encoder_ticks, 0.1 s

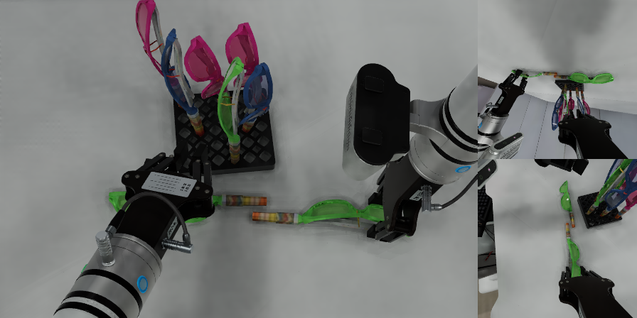R joints 51 119 -77 -38 28 78 293, 377 -129 16, -1 22 -97, 97 -24 -7, 32. L joints 1 -120 -56 -77 -70 -1 43, 428 66 112, 82 -44 -38, 39 90 -19, 13. Camera 105 61 788, 42 -6 -91, -13 -99 0
2632,3397,1177,1612,2368,2936,5383,32,2061,686,1415,1177,1255,2036,2542,13

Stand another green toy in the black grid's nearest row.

2630,3397,1172,1608,2371,2935,5385,17,2104,575,1191,1086,1521,2385,2281,17
